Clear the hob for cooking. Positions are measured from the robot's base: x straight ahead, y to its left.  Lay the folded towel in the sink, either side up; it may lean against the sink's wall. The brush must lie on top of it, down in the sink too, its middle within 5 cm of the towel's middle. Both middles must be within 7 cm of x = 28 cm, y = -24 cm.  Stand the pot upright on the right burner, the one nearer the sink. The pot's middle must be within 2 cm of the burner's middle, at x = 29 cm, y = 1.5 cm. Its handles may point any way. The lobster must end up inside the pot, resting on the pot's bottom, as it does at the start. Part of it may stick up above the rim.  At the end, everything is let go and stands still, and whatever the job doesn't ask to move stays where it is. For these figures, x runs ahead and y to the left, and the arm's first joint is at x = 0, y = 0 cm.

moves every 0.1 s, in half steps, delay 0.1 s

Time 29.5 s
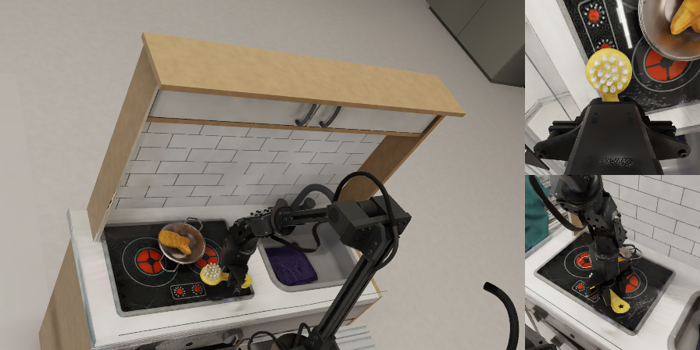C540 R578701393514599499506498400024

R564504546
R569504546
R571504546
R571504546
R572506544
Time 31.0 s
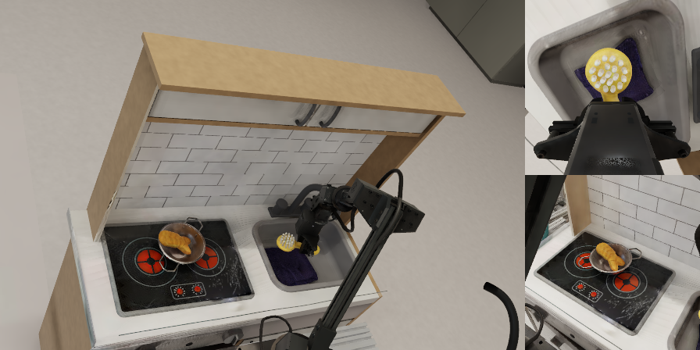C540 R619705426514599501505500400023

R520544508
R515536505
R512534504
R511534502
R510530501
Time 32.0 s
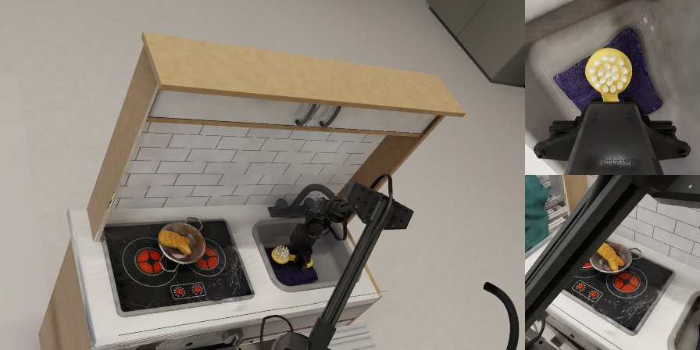C540 R622719428513599498504498400023

R507514500500500500519
R507508500500500500519
R506506501502500499516
R506506498
R506506498
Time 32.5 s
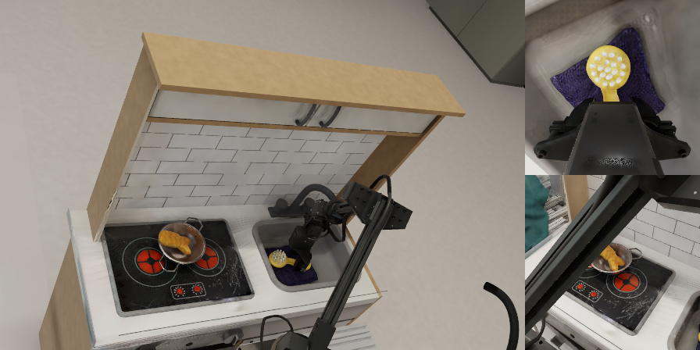C540 R623721428513599499504498400041

R506506498
R504506499
R504506499
R505506497
R505506497
R506506498
R506506498
R504506499
R504506499
R505506497
R505506497
R506506498
R506506498
R503506498
R504506499
R503496498
R503488498
R491464497500498500500
R482442498500496500500
R462420497500488500500
R443410497498482501500
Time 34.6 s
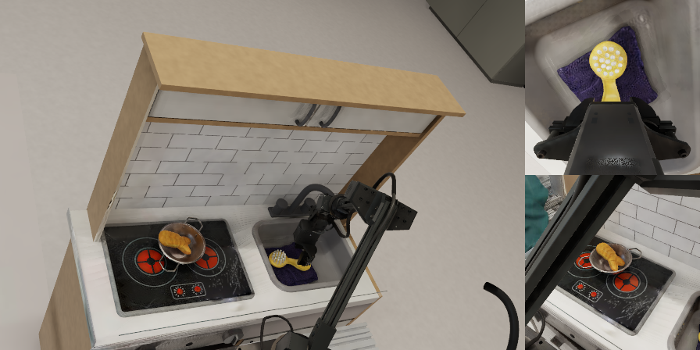C540 R622713428514599499506498400041

R423410496498474501500
R416414496499468503500
R415440494498464504506
R420460495498464504506
R444480491497474502500
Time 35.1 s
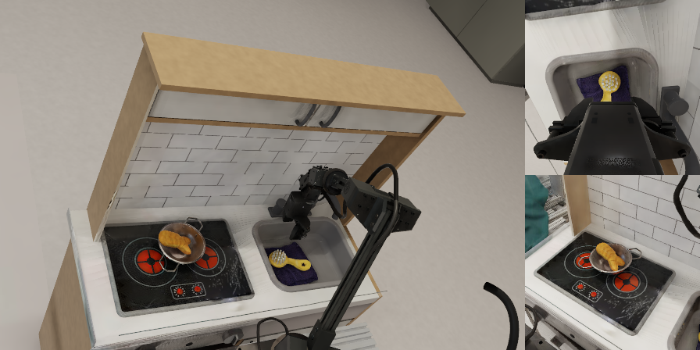C540 R607695428512599500527497404043

R444488491498472504500
R434494491496466505500
R427496491498460504500
R422500491498458504500
R424500490496460505500
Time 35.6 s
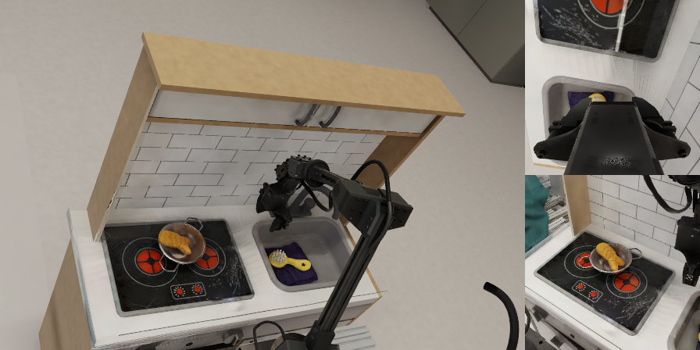C540 R590692426508600500556496417046

R426502489496460505500
R426504489498460504506
R424508490497460502506
R428512490497462502500
R437514491498468504500
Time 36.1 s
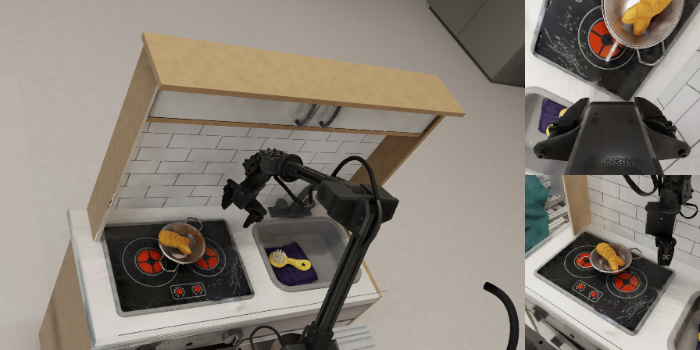C540 R573692423504600500581497441052

R450516493498476501500
R472512497498488501500
R477514498498488501500
R480516499500488500500
R479516497500490500500
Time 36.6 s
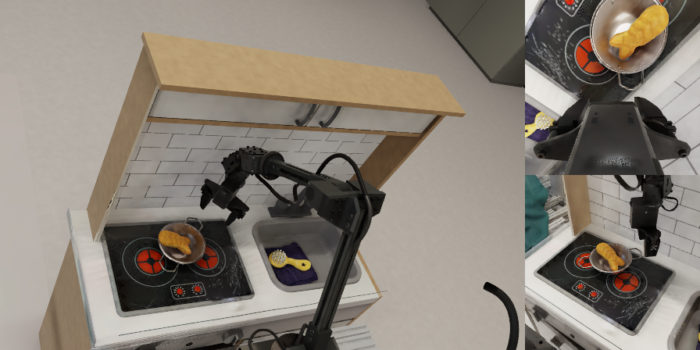C540 R564693422502600499589497454052

R480514499500492500500
R481512500501492502500
R488512501
R489512502501496502500
R488512501501496502500
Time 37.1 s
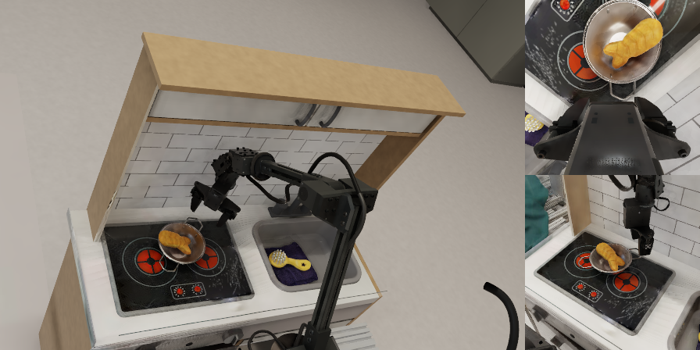C540 R560695421502600498592497461052

R487514502500494500500
R491512501
R496510501
R498506501
R498506501
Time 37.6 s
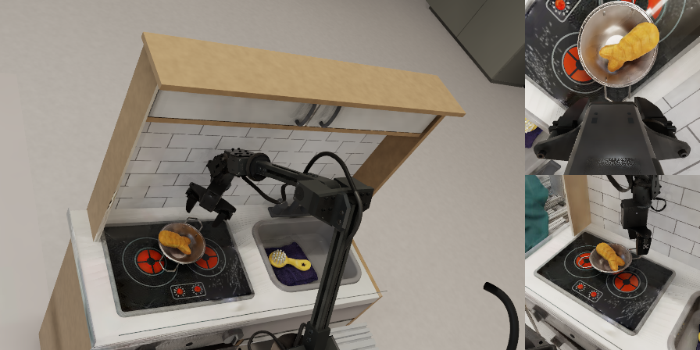C540 R558697421502600498593498463052

R499506503
R499506503
R499506503
R501506502
R501506502
R498504501
R498504501
R499504503
R499504503
R498514504
R496522505
R495536503
R495546503
R498544501
R500534500
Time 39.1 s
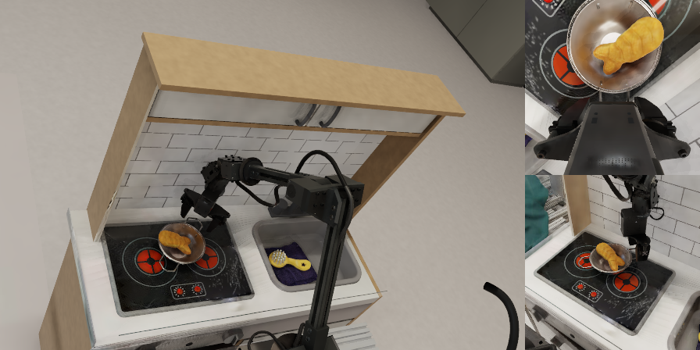C540 R558703422502600499593498464052

R500518500500502500460
R500508500500502500460
R498504501500502500461
R499504503500500500466
R500504500500500500466
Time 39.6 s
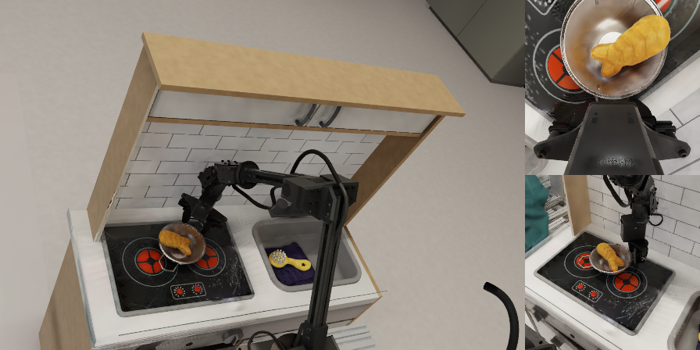C540 R558706422502600498593498464034

R500504500500500500466
R500496500
R500490500
R500476500
R500464500
R499462503
R499470506
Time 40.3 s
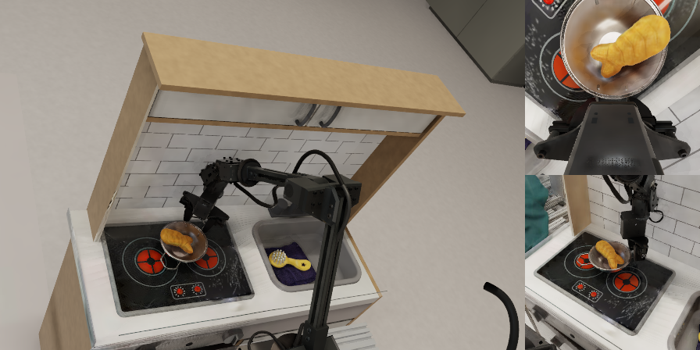C540 R558703421502600497593497464034

R498484504
R499490503
R499494503
R498494501
R499494503
R499494503
R499494503
R501496502
R501496502
hold
R498496501
R498496501
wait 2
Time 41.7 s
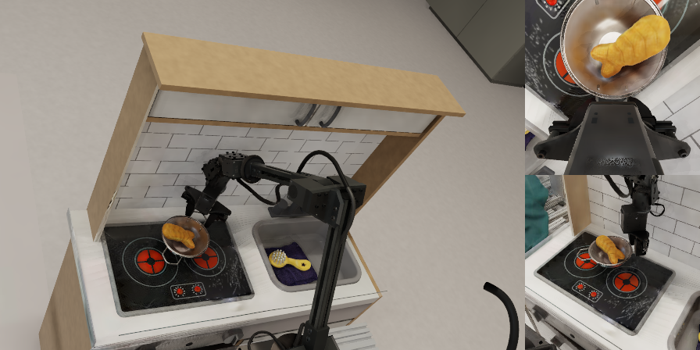C540 R557700422502600498593498464034

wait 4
R508500502
R516500502
R533500502
R545500504
R559504506
R559510506
R552510506
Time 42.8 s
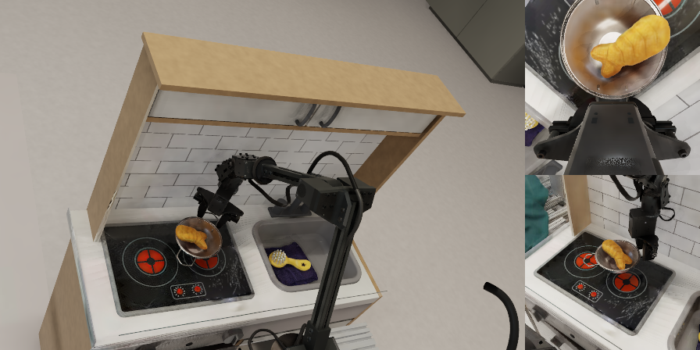C540 R564700423502600498594498466034

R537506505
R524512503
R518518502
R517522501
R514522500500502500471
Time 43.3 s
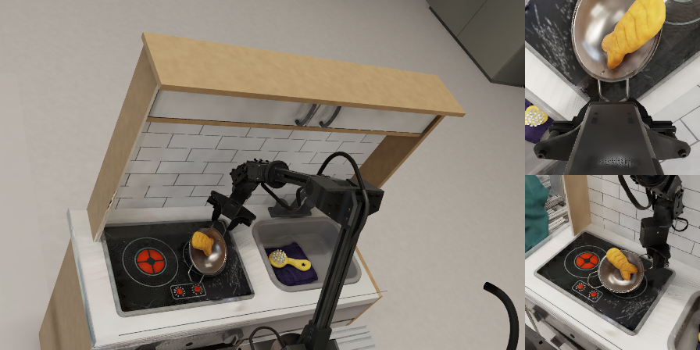C540 R570701424501600500594499465028

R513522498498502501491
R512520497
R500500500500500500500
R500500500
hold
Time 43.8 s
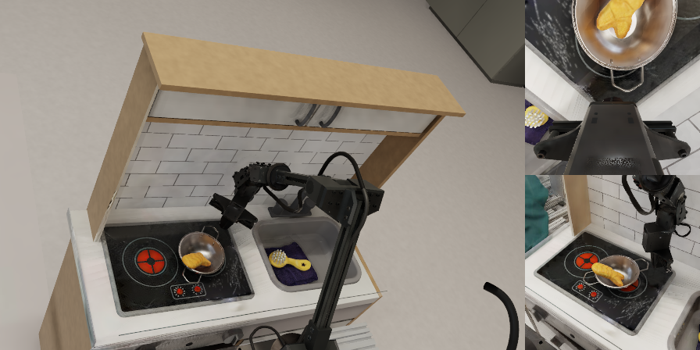C540 R572703425500600500593500464000

R504506499
R503506498
R501506497
R501506497
R503506498
R503506498
R501496497497500499514
R501486497497500499512
R492488491500496500540
R485492484500494500532
R483496485499494498520
R483500485497492499500
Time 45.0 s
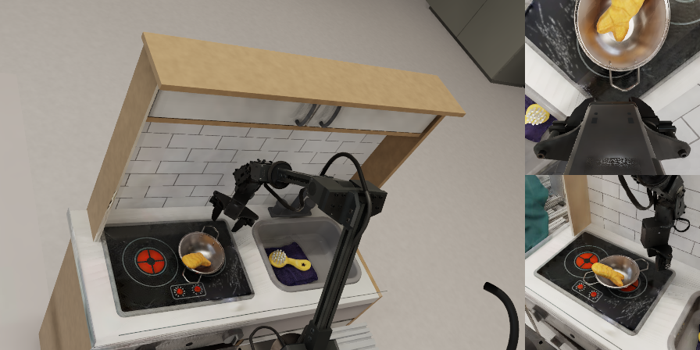C540 R571700424500600500594500466041

R487500484497492499500
R488502486499494498511
R487504484497494499511
R487506484497494499506
R492506488
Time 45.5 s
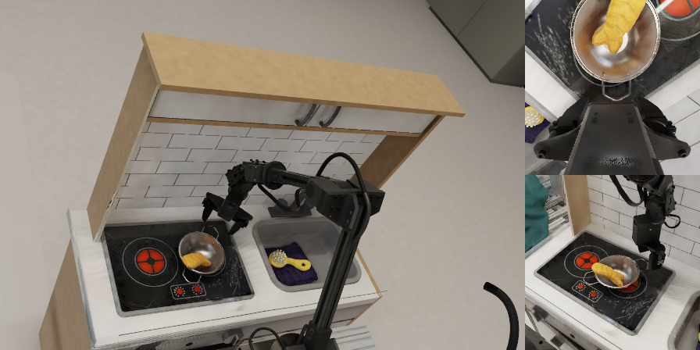C540 R568700421501600500596499470053

R496504493
R499504496
R501504494
R501504497
R499504496
R501504497
R501504497
R501504497
R501504497
R501504497
R499504496
R501504497
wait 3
R499510498
R499518498
R498528497
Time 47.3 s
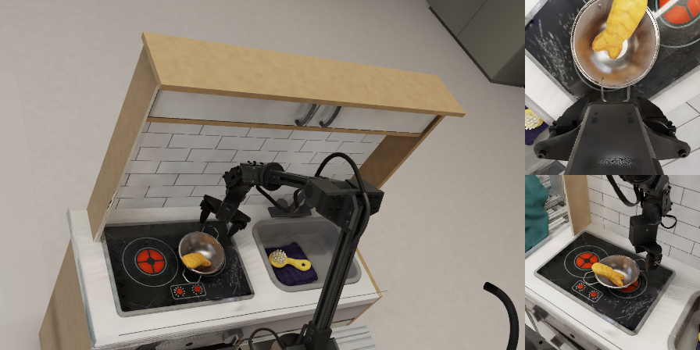C540 R567700420501600499596499472053

R498536497
R499528498
R501524497
R499522498
R499516498500500500460
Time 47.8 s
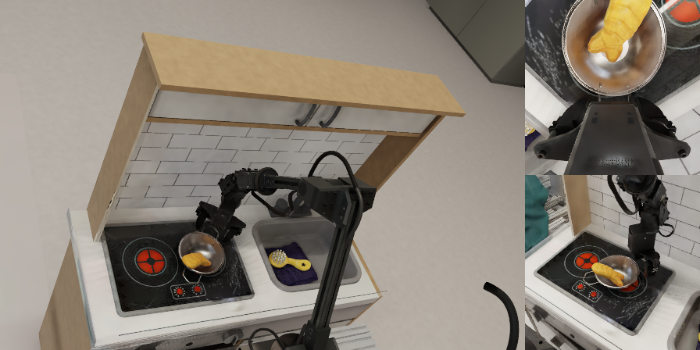C540 R567705420501600499596499472053

R499510498500500500460
R500504500500500500460
R500504500500500500466
R500504500500500500466
R500504500500500500466
